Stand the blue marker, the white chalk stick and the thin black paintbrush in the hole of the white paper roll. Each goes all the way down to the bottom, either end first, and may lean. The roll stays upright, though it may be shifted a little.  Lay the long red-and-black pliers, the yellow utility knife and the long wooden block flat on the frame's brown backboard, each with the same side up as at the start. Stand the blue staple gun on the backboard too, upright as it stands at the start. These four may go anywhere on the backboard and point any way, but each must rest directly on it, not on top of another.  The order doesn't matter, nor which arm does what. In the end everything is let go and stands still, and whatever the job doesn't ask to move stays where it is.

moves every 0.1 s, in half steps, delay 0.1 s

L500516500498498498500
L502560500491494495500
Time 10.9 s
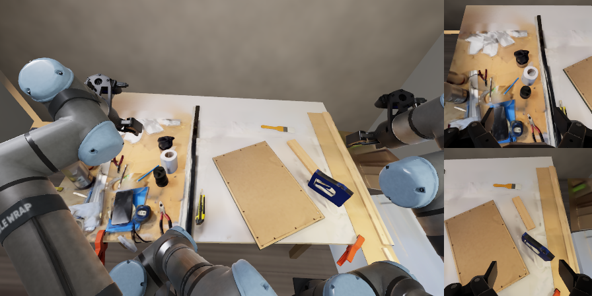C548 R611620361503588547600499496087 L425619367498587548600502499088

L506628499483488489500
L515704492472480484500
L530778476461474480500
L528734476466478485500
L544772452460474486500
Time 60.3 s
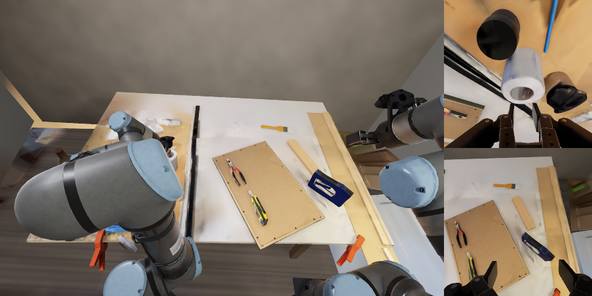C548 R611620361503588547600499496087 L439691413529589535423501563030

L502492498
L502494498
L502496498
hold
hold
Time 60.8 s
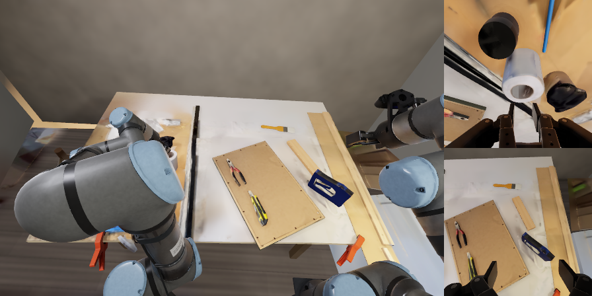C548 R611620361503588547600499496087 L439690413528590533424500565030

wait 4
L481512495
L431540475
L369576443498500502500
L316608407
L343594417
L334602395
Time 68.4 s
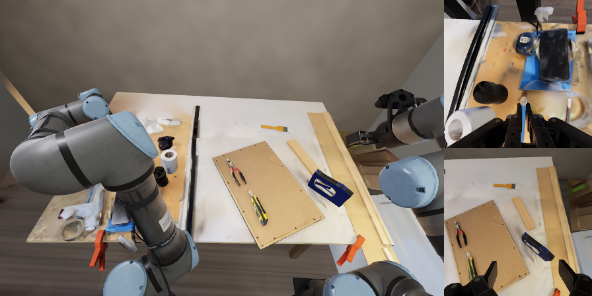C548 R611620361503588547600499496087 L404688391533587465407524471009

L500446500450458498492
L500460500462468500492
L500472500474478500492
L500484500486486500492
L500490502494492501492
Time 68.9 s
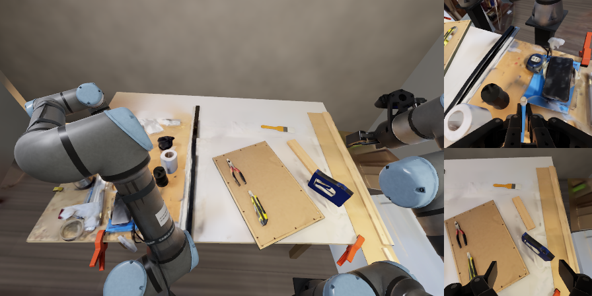C548 R611620361503588547600499496087 L404681390542578453415515450009

L498494502
L498496502
hold
hold
hold
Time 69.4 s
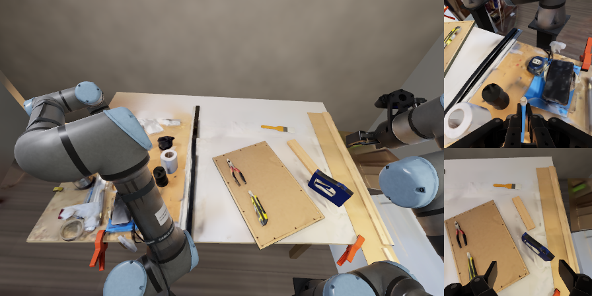C548 R611620361503588547600499496087 L404680390543577453416514447009

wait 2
L509496507498498500492
L530484531490490496492
L561466560479478495492
L599446592465464492492
L635428618453452493492
L663416633440444495492
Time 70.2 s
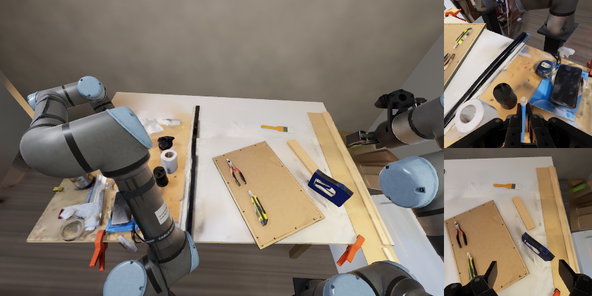C548 R611620361503588547600499496087 L410677397548573451421511439009

L680410633432442495492
L681412623429446499492
L666422603433454500492
L632440577447464502492
L590460548463476502492
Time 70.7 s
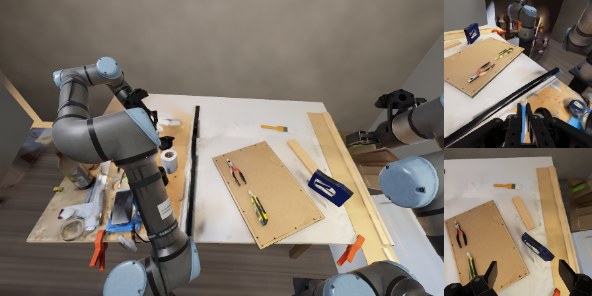C548 R611620361503588547600499496087 L434664415564555446442489420009

L554478529478486501492
L530490515488494500492
L515496506494498499492
L510498504
L506500501
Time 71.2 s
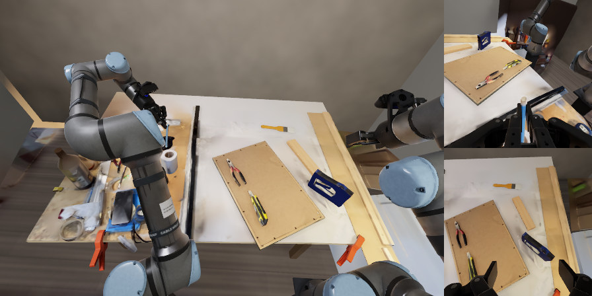C548 R611620361503588547600499496087 L443660420568548445448479417009

hold
hold
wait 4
L498512500
L498524498
L496534497
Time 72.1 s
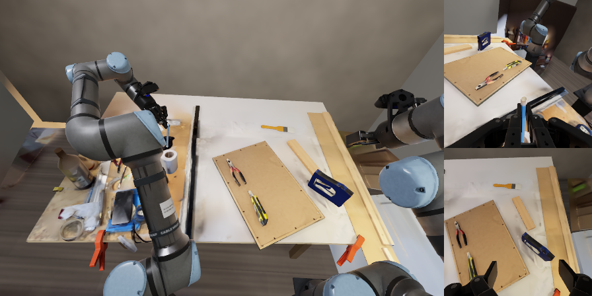C548 R611620361503588547600499496087 L444661420568548445448479417009

L496542497
L496544497
L496546497
L494548497
L496540497
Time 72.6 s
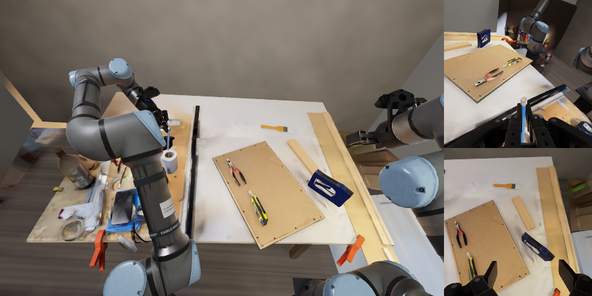C548 R611620361503588547600499496087 L443667420568548445448479417009

L494540497
L492540497
L493544495
L491548495
L491550495
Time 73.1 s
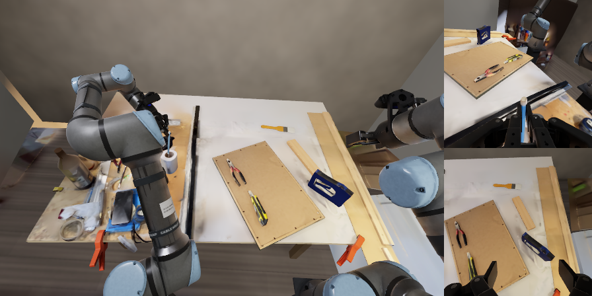C548 R611620361503588547600499496087 L443673420568548445448479417009

L491550495
L491550495
L492540497
L492540497
L490542496
